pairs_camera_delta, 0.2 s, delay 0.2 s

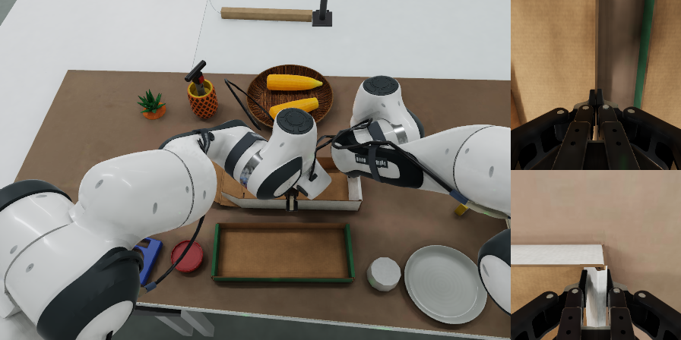R 274 8 1052, 5 53 85, 100 3 -8, 21. L 93 78 994, 6 49 87, -4 87 -49, 4. Camera 949, -6 -52 -85

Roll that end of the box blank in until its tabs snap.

R: position x=+2 y=+5 z=+4 rotation rx=+0.3 ry=+0.7 rz=-0.4 grip=-1 | L: position x=+8 y=+8 z=+13 rotation rx=-0.7 ry=+0.4 rz=-0.5 grip=-3
